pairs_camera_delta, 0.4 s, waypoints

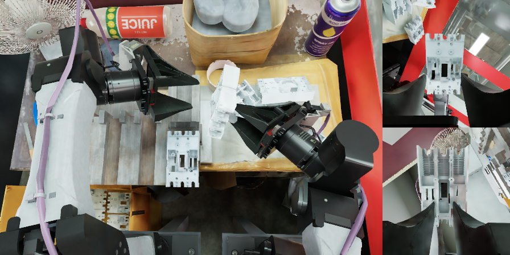R 87 -27 487, -65 -64 41, -20 67 72, 27. L -7 -67 499, 90 -16 40, 19 -68 -71, 57. Camera 706, -7 -23 -97

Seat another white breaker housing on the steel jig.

R: position x=-1 y=+1 z=-1 rotation rx=+0.1 ry=-0.3 rz=-0.6 grip=-27 | L: position x=+35 y=+12 z=-3 rotation rx=+1.9 ry=-0.5 rz=+0.7 grip=-1
